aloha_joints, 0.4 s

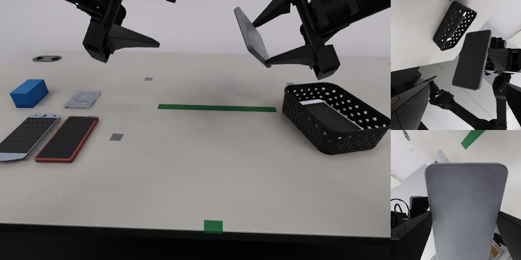R joints 11 106 59 -17 -59 70, 332 -102 181, 6 89 -45, -64 -32 -70, 70. L joints -16 98 61 -17 66 -74, 314 74 219, -4 -93 -36, 62 -30 72, 79. Camera -100 10 302, 81 1 -59, 2 -100 1
[-0.287, 1.717, 1.057, -0.290, 1.158, -1.283, 0.99, 0.187, 1.847, 1.026, -0.293, -1.032, 1.216, 0.88]

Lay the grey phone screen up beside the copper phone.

[-0.377, 1.654, 0.843, 0.368, 1.189, -1.865, 1.00, 0.256, 1.797, 0.774, 0.388, -1.029, 1.766, 0.74]
